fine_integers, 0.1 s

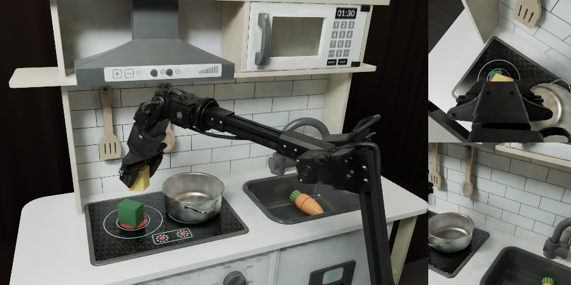R 377 215 162, 35 24 -90, 54 -84 -2, 38. Camera -191 332 455, 84 -39 -38, -41 -91 3
37666,21514,16159,-28204,-8154,-6297,3784

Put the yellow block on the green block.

38251,23212,14026,-28291,-8422,-6041,0
